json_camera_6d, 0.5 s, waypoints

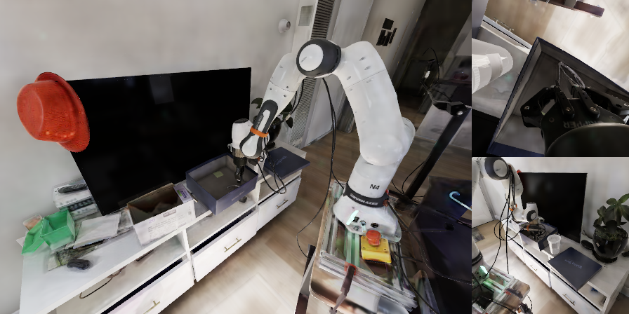R 22 128 1040, -1 86 51, -29 48 -82, 26. Camera 742, 3 -85 -53
{"arm": {"position": [0.022, 0.128, 1.040], "rotation": [0.956, 0.155, -0.249, -0.293, 0.484, -0.824], "gripper": 0.026}}

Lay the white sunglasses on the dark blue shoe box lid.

{"arm": {"position": [0.009, 0.157, 1.065], "rotation": [0.952, 0.179, -0.248, -0.305, 0.502, -0.809], "gripper": 0.026}}
